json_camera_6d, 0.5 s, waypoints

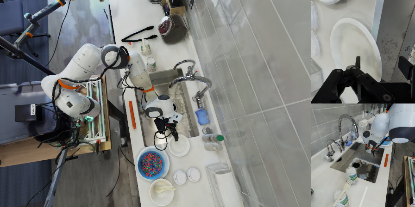R 138 242 1041, 26 82 51, -24 -46 86, 68. Camera 1244, 0 -25 -97
{"arm": {"position": [0.138, 0.242, 1.041], "rotation": [-0.936, 0.345, -0.075, -0.238, -0.459, 0.856], "gripper": 0.068}}

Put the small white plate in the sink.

{"arm": {"position": [0.134, 0.243, 1.028], "rotation": [-0.931, 0.353, -0.093, -0.261, -0.466, 0.846], "gripper": 0.068}}
